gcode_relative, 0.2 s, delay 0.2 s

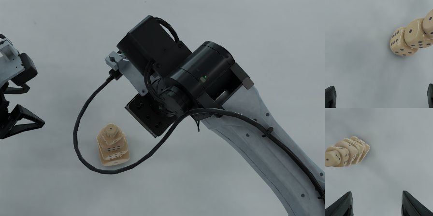R 273 -43 254, 16 18 -97, 73 -68 0, 50. L 309 178 150, 2 -69 -72, -84 -40 36, 92. Camera 48 7 972, 29 -9 -95, -2 -100 9

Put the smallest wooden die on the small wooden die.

T1 G91 G1 X2.0 Y-4.5 Z1.8 A-0.3 B-0.3 C-0.9 S49.8
T2 G91 G1 X0.0 Y0.0 Z0.0 A0.0 B0.0 C0.0 S92.7
